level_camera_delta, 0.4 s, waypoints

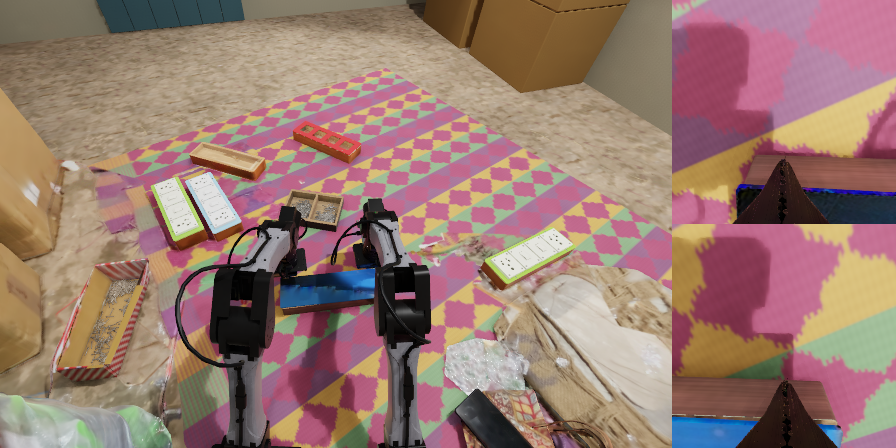R 102 835 549, -3 99 17, 99 0 16, 0. L -132 827 516, -4 98 18, 99 1 15, 0. Camera 881, 0 76 65, 100 0 0

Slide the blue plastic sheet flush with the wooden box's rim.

R501499498499501500500 L501504496497501499500
